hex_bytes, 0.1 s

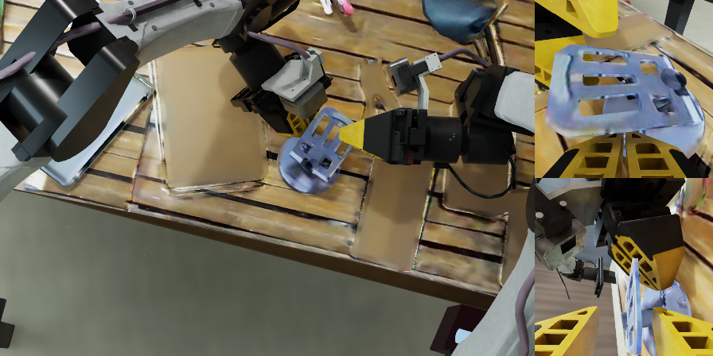R 210 789 277, -98 20 8, 21 93 29, 36. L 163 829 294, 62 46 -63, -72 1 -70, 0. Camera 846, 13 96 26, 99 -13 0

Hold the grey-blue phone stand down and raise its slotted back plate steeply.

800800800800800800FFF7FE7FD7FB800800800FFF
